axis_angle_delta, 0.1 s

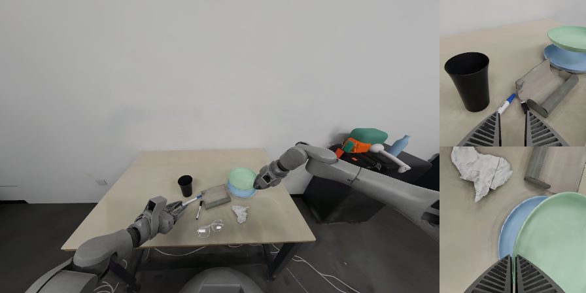R 540 -186 103, 31 26 -91, 70 59 40, 4. L 413 195 112, 77 -35 -53, -42 -91 0, 31. Base. Camera 49 24 676, 85 0 -53, 1 -100 1

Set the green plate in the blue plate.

right position: 0.0 0.0 -0.2; gripper: 0.0
left position: 0.0 0.0 0.0; rotation: 0.59 0.75 0.29 0.1; gripper: 3.2
base: 0.0 0.0 0.0
